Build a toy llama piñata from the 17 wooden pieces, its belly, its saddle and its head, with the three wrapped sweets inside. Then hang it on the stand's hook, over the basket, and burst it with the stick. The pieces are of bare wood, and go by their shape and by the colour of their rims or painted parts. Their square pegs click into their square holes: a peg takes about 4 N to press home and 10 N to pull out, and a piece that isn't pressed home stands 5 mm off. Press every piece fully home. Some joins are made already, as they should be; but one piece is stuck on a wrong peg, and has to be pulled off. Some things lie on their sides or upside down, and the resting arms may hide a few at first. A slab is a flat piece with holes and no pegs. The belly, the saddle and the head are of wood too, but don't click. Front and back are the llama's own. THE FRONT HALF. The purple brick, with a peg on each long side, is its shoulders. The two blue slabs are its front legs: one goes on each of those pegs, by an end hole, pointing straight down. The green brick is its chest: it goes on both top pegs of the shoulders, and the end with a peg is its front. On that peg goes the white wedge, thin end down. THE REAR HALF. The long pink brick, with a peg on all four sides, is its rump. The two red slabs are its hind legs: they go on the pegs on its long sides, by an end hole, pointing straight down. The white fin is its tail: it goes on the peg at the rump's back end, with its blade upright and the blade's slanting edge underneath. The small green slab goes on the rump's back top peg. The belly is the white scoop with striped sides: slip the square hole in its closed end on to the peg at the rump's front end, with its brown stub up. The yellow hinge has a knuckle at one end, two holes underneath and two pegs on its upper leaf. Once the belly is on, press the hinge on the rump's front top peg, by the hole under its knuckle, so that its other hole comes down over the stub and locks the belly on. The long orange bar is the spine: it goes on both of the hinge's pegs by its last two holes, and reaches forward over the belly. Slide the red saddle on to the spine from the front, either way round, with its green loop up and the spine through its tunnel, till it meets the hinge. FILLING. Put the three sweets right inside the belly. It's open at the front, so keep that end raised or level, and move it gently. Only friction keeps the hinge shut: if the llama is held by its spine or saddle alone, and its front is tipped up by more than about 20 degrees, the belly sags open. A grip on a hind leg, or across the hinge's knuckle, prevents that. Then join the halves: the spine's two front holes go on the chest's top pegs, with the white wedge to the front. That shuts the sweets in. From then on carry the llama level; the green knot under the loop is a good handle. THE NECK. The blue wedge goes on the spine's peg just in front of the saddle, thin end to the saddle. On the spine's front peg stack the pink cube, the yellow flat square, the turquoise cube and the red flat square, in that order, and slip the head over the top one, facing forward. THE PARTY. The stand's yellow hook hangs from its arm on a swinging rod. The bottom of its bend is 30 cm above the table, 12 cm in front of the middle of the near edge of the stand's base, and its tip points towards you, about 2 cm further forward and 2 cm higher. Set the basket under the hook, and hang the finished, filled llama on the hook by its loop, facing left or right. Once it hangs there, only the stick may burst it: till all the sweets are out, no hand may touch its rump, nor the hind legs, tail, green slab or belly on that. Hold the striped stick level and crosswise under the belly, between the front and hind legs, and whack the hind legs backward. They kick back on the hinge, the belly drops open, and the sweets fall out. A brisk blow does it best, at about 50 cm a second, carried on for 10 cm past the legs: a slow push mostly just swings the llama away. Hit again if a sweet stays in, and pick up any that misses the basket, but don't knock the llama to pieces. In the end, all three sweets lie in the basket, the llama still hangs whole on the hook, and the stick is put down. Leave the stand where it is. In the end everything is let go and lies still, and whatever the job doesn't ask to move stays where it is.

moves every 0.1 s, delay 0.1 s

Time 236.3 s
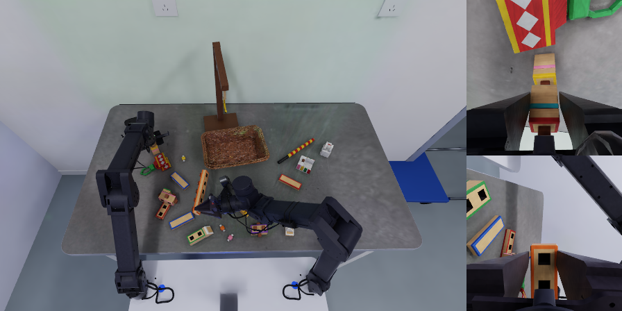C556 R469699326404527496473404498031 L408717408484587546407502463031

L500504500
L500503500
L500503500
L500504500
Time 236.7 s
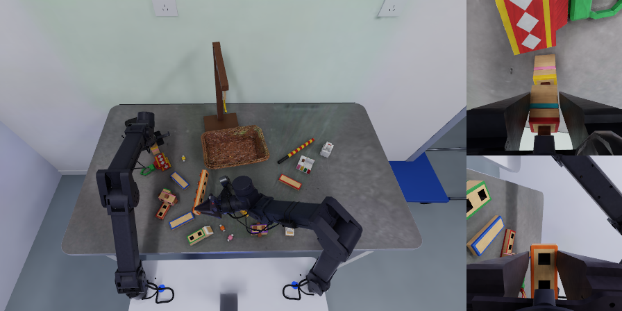C556 R469699326404527496473404498031 L408717409484587546407502463031

L500505500
L500505499
L500504499
L500505498
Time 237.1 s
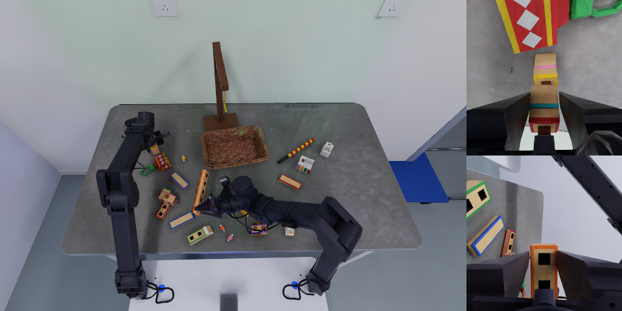C556 R469699326404527496473404498031 L408717409484587547407502463031

L500505498
L500505498
L500505498
L500505498
L500505498
L500505498
L500504498
L500504498
L500504498
L500504499
L500504499
L500499498
L500495498
L500495498497500499490
L500497499497499499490
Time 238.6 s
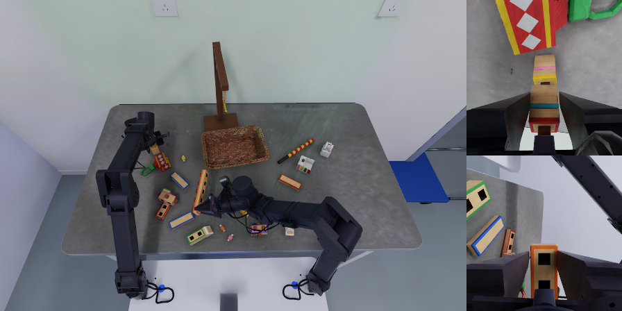C556 R469699326404527496473404498031 L408717408484587546407502463031

hold
L499501499
hold
L499499501
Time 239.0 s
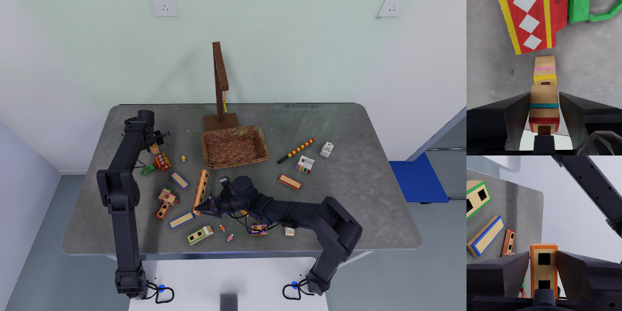C556 R469699326404527496473404498031 L409716408484589543407502463031

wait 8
L499500501
L498501501
L499501501
hold
L500501501
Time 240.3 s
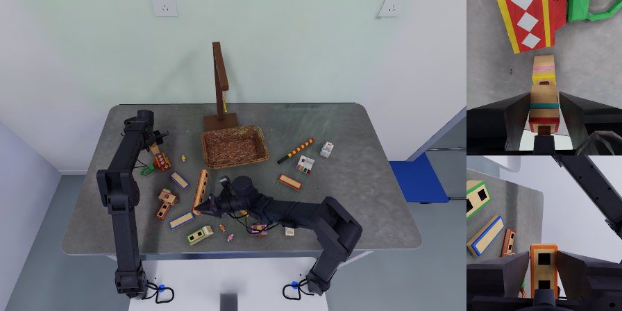C556 R469699326404527496473404498031 L408717408484589543407502462031

L500502501
L500503501
L500504500
L500504500
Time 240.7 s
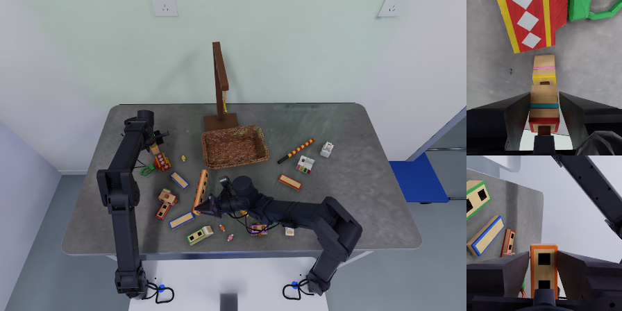C556 R469699326404527496473404498031 L408717408484589544407502462031

L500504500
L500504499
L501505499
L501505498
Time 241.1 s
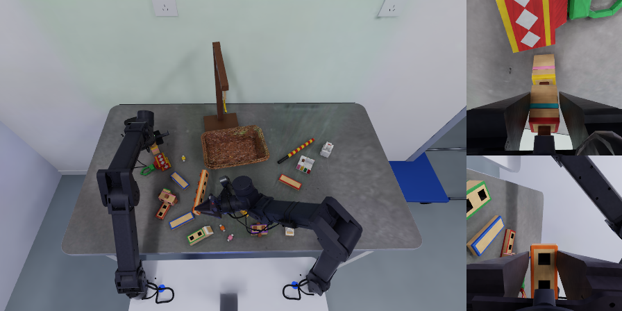C556 R469699326404527496473404498031 L408717409484588545408502462031

L501505498
L502505498
L502505497
L502505497
L502505498
L502505498
L502505497
L502505497
L502505498
L502505498
L502505497
L502505497
L502500497497500499490
L502494497496500498490
L502495497497500498490
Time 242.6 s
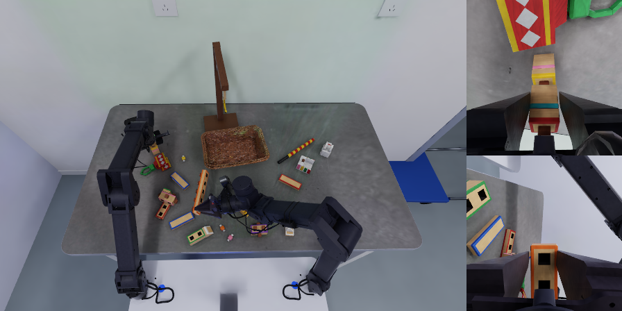C556 R469699326404527496473404498031 L408717409484589544408502462031

L502499497
L501502497
L501502498
L501501498
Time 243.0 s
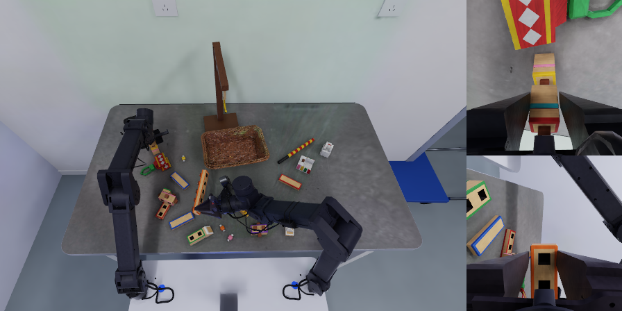C556 R469699326404527496473404498031 L408716409485589542408502461031

L501501499
hold
L501501499
L501500499
hold
L501501499
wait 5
L501501499
L500503499499501500490
L500503500
L500504500
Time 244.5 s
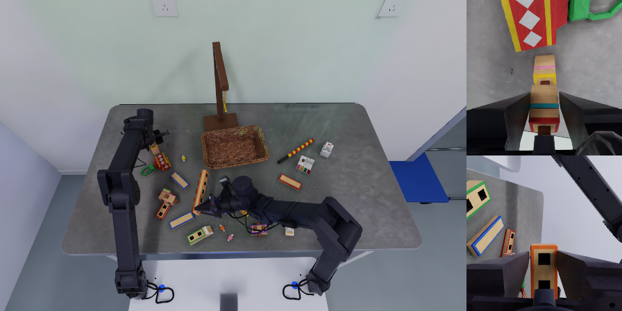C556 R469699326404527496473404498031 L408716408485590542408503462031

L500504500
L500503500
L500503500
L501504500
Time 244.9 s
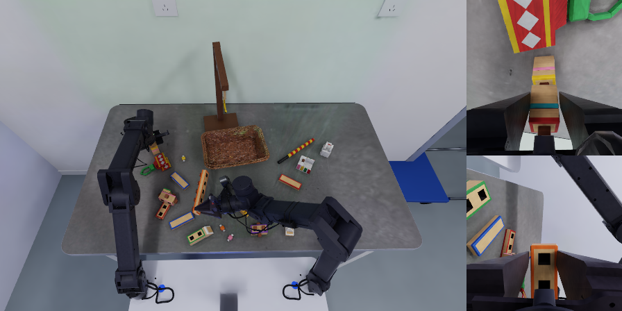C556 R469699326404527496473404498031 L408717409485590542408503462031

L501504499
L501504499
L501502501
hold
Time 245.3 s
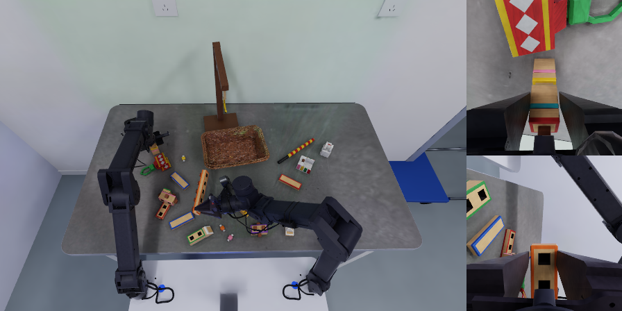C556 R469699326404527496473404498031 L408719408485590541408503462031

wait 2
L502506497498500501490
L502511494497500500490
L502516491495500500490
L503520489493500499490
L503518489493500499490
